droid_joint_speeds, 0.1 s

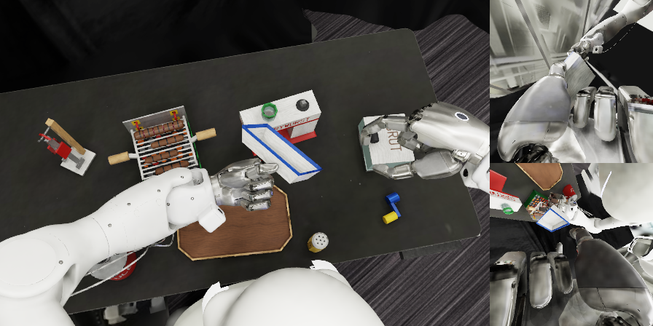R joints 111 -87 -11 114 -65 26 15, 382 -183 399, -8 74 -67, -95 -27 -18, 33, tips -42 -80 200, -40 -122 201, -17 -80 100, 3 -81 93, 21 -87 83. L joints 73 -34 -19 85 24 37 8, 399 -53 297, -22 -70 68, 25 -71 -66, 67, tips -43 66 201, -44 148 201, -12 80 100, 8 81 93, 26 87 83. Camera 179 44 1070, 30 -3 -95, -9 -100 0

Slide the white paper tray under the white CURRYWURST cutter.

[0.00, 0.00, 0.00, 0.00, 0.00, 0.00, 0.00, 0.65, 0.000, 0.000, 0.000, 0.000, 0.000, 0.000, 0.000, 0.000, 0.000, 0.000, 0.000, 0.000, 0.000, 0.000, 0.000, -0.02, 0.23, 0.22, -0.36, -0.80, 0.18, 0.52, 0.75, 0.000, 0.000, 0.000, 0.000, 0.000, 0.000, 0.000, 0.000, 0.000, 0.000, 0.000, 0.000, 0.000, 0.000, 0.000]
